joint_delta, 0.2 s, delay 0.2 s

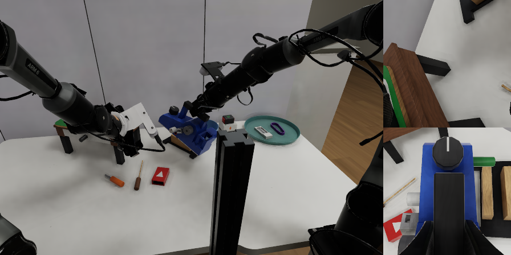R joints 27 94 -60 45 22 -49, 367 -55 206, 46 55 -70, 67 -73 -15, 20. L joints -23 99 -39 -14 -16 64, 386 140 141, 74 -28 -61, -67 -39 -64, 89. Camera -224 70 498, 85 -16 -50, -18 -98 0

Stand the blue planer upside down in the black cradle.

R369527464516775275480 L421507582538310613501
